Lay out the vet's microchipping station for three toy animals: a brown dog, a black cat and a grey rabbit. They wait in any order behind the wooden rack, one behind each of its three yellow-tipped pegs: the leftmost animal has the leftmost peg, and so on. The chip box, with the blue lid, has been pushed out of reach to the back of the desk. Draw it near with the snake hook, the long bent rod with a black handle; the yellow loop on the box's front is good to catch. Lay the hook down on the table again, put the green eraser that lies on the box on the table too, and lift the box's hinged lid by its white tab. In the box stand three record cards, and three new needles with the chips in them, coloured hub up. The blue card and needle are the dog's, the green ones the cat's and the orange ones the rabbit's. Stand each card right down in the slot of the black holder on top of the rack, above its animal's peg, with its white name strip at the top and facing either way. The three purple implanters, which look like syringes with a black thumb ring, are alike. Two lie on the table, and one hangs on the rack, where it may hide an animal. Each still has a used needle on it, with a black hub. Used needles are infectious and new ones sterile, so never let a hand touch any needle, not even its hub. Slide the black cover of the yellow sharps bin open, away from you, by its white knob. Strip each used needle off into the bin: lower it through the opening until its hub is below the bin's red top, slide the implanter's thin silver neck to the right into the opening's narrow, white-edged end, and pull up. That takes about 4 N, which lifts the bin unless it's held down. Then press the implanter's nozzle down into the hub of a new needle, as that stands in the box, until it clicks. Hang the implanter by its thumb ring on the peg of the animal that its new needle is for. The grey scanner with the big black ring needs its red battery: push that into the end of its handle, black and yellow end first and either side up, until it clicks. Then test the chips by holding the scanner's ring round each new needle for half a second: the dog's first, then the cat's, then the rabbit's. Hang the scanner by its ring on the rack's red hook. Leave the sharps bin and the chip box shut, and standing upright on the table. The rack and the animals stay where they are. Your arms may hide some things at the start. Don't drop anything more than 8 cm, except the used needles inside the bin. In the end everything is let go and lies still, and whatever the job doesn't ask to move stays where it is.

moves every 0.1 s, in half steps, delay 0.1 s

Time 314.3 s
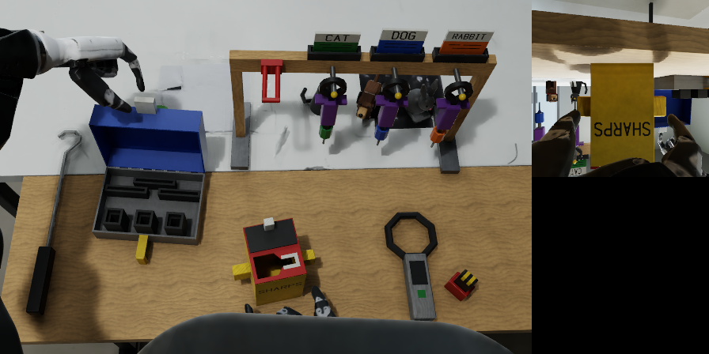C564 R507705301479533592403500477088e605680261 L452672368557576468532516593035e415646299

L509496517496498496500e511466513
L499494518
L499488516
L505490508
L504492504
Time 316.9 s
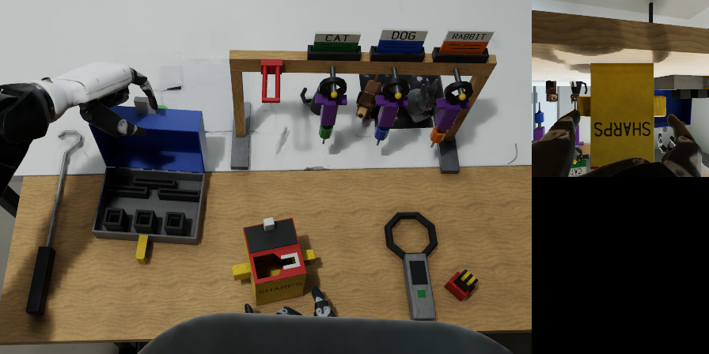C564 R507705301479533592403500477088e605680261 L457675357563577491533484593035e400658282

L475542422532494500500
L479548423532496498500
L483556423530496498500
L485564427530496498500
L491566428530496496500e497570394
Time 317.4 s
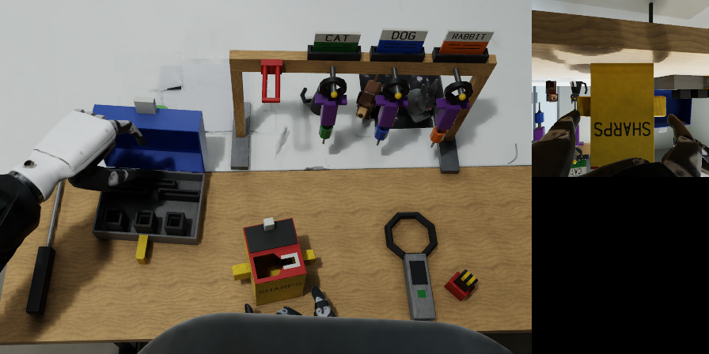C564 R507705301479533592403500477088e605680261 L454680343565573520528452583035e391670260

L491572434528496494505e509570397
L494578438528494492505
L494582446526494492500
L495582452526494492500
L495576458522494494500
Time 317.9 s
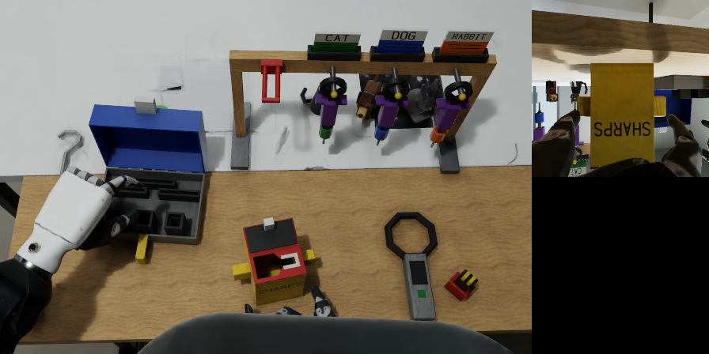C564 R507705301479533592403500477088e605680261 L453692333567560544523427564035e393683241

L497568460516494495500
L497544450508496495505
L494526442502498498505
L495514452
L492488448
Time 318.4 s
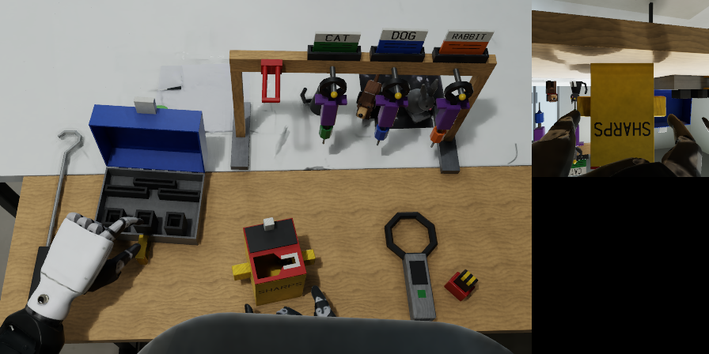C564 R507705301479533592403500477088e605680261 L452700323568553550519421558036e396688229

L492462438
L493472452
L492496476
L492508495
L494504498
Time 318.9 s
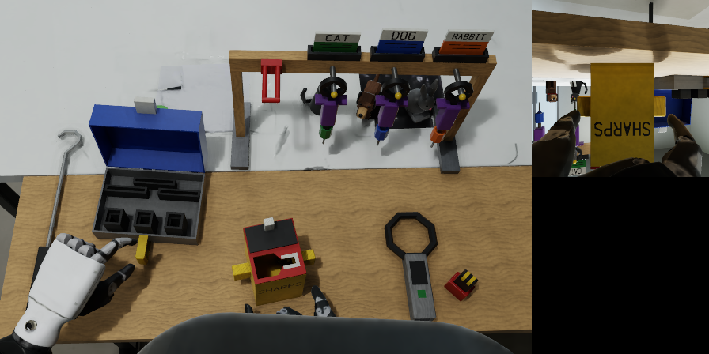C564 R507705301479533592403500477088e605680261 L452694315568553551520420557036e393686222

L494504500
L494504500
L496502500
hold
hold
hold
